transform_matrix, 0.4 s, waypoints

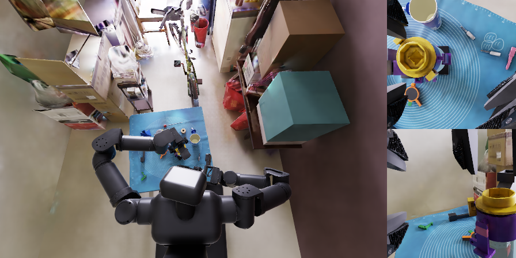R 204 70 261, 23 92 -33, -16 -29 -94, 62. L 349 67 266, 2 0 -100, -55 84 -1, 66. Camera 74 -34 1341, 35 0 -94, -2 -100 -1
right matrix: 0.959 -0.162 0.231 0.204 -0.270 -0.293 0.917 0.070 -0.081 -0.942 -0.325 0.261; gripper: 0.062
left matrix: -0.837 -0.547 0.024 0.349 -0.547 0.837 0.001 0.067 -0.020 -0.012 -1.000 0.266; gripper: 0.066

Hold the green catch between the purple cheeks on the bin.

right matrix: 0.960 -0.162 0.230 0.205 -0.270 -0.293 0.917 0.070 -0.081 -0.942 -0.325 0.261; gripper: 0.064
left matrix: -0.889 -0.455 0.046 0.319 -0.456 0.890 -0.005 0.108 -0.039 -0.026 -0.999 0.266; gripper: 0.061
